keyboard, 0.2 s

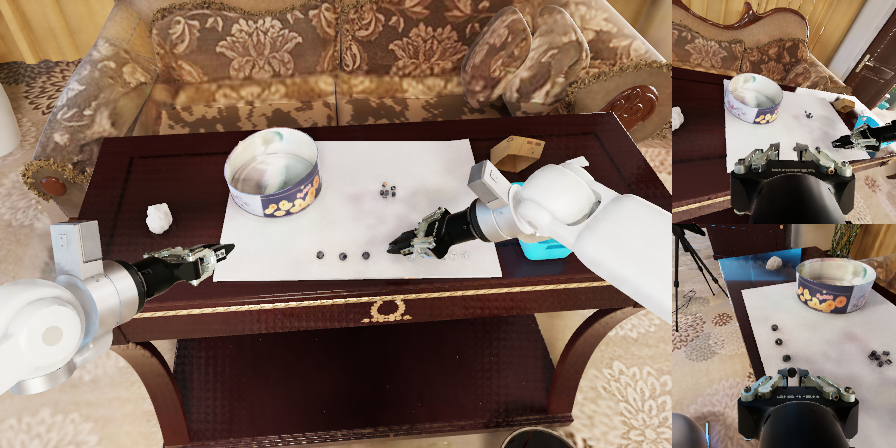R 100 718 570, -70 68 24, 32 -2 95, 14. L -165 596 474, 46 50 73, 88 -36 -31, 24. Camera 765, 0 75 66, 100 0 0

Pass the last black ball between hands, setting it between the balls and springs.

R> d2 f8 w1 k1 e1 l1 x14 L> a1 w1
